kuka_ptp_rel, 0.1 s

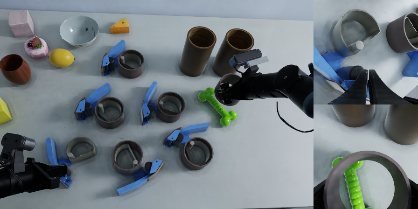R joints -4 96 -55 28 31 -45, 383 -272 98, 47 21 -86, 36 -93 -3, 82. L joints 13 67 -6 -68 48 79, 156 183 67, 34 -62 -70, -30 -78 55, 2. Camera 8 5 704, 46 -8 -88, -2 -100 9

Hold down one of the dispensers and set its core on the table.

R: PTP_REL {A1 -2.21, A2 2.48, A3 -2.27, A4 -2.51, A5 -0.93, A6 4.26}
R: GRIP(71.3)
L: GRIP(1.5)
